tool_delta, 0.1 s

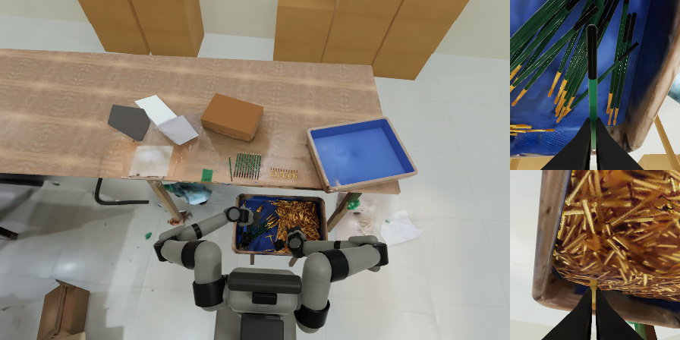R 237 1323 361, 31 95 9, -31 1 95, 3. L -9 1331 472, -1 96 27, -100 -3 7, 4. Camera 1214, 1 87 49, 100 -2 0

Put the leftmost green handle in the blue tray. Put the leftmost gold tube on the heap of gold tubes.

R504502528503501517497 L509484528502502497496
